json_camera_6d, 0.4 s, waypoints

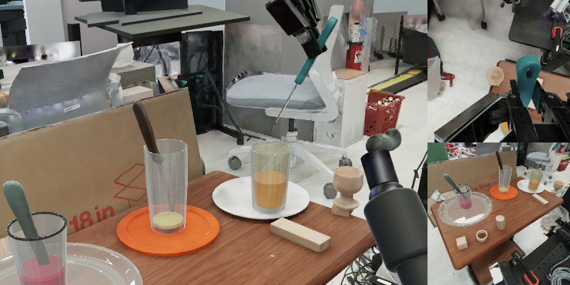R 147 -138 841, 48 88 7, -43 30 -85, 21. Camera 434, 0 -94 -35
{"arm": {"position": [0.147, -0.138, 0.841], "rotation": [0.765, -0.377, -0.522, -0.431, 0.304, -0.850], "gripper": 0.021}}

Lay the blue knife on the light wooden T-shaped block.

{"arm": {"position": [0.143, -0.117, 0.819], "rotation": [0.632, -0.063, -0.773, -0.746, 0.222, -0.628], "gripper": 0.000}}
